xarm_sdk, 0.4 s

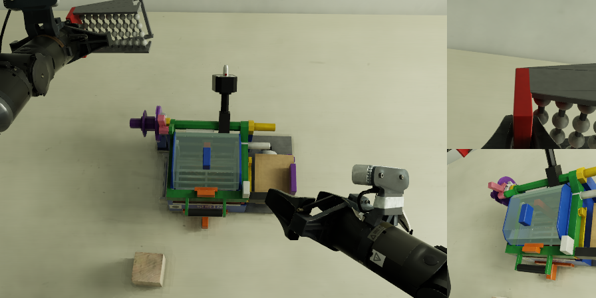R 199 -124 264, 61 58 -54, 19 -77 -61, 99. L 523 238 194, 80 -9 -59, 2 -98 17, 9. Camera 3 2 849, 42 -3 -91, 0 -100 4
right.set_servo_cartesian([199.0, -123.5, 264.4, -131.5, -35.5, -19.4])
right.set_gripper_position(840)
left.set_servo_cartesian([523.1, 238.1, 194.0, 163.5, -52.2, 14.4])
left.set_gripper_position(77)

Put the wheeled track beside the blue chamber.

right.set_servo_cartesian([203.3, -106.6, 263.0, -128.7, -24.9, -23.8])
right.set_gripper_position(846)
left.set_servo_cartesian([477.3, 198.6, 211.8, 160.7, -47.6, 13.2])
left.set_gripper_position(0)
